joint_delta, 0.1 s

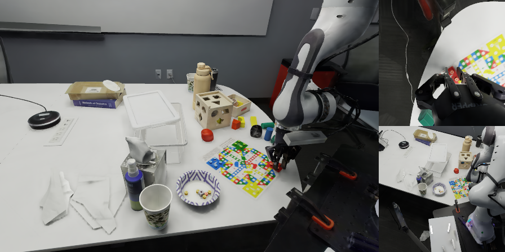R joints -28 45 1 -141 2 175 4, 323 -155 23, -17 11 -98, 56 83 0, 31. Camera 167 515 590, 58 -59 -56, -70 -72 4

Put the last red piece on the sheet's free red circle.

R513394513447516443520499
